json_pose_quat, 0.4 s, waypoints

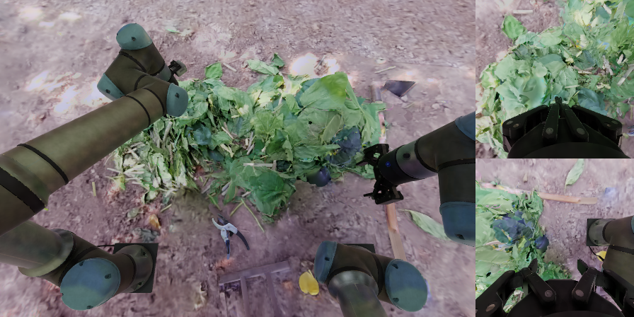R 269 -341 502, 0 0 -100, -100 0 0, 88. L 600 248 388, 3 -15 -99, -71 -70 9, 1. Camera 141 23 1041, 34 0 -94, 0 -100 0
{"right": {"position": [0.269, -0.341, 0.502], "rotation": [0.000, -0.706, 0.708, 0.000], "gripper": 0.088}, "left": {"position": [0.600, 0.248, 0.388], "rotation": [0.066, 0.920, -0.383, 0.042], "gripper": 0.001}}

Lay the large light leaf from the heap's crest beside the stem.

{"right": {"rotation": [-0.001, -0.706, 0.708, 0.001], "gripper": 0.087}, "left": {"position": [0.562, 0.270, 0.430], "rotation": [0.056, 0.922, -0.381, 0.036], "gripper": 0.043}}
